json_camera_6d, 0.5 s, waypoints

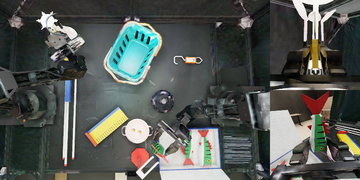R 99 241 739, -67 74 -1, -74 -67 2, 52. L -327 -238 761, -54 -76 36, -83 56 -5, 9. Camera 888, 1 -9 -100
{"right": {"position": [0.099, 0.241, 0.739], "rotation": [-0.008, -0.016, -1.000, -0.742, -0.670, 0.016], "gripper": 0.052}, "left": {"position": [-0.327, -0.238, 0.761], "rotation": [0.165, 0.321, 0.932, -0.825, 0.563, -0.048], "gripper": 0.009}}

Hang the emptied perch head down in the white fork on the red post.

{"right": {"position": [0.090, 0.252, 0.744], "rotation": [-0.023, -0.017, -1.000, -0.748, -0.663, 0.028], "gripper": 0.036}, "left": {"position": [-0.336, -0.251, 0.760], "rotation": [0.168, 0.325, 0.931, -0.827, 0.561, -0.047], "gripper": 0.004}}
